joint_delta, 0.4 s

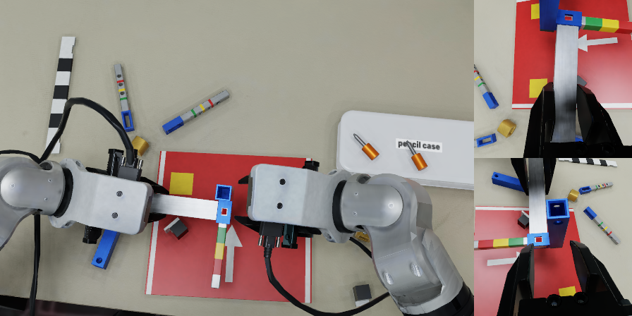R joints -45 -43 27 -16 12 33 67, 261 0 120, 4 80 -60, 96 13 23, 34. L joints -20 58 -16 -28 -14 27 -57, 244 99 85, 25 -68 -69, -96 -10 -25, 22. Camera 99 -29 689, 34 8 -94, 23 -97 0

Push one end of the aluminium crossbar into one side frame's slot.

R503502498499496500494500 L500500501501500498499478
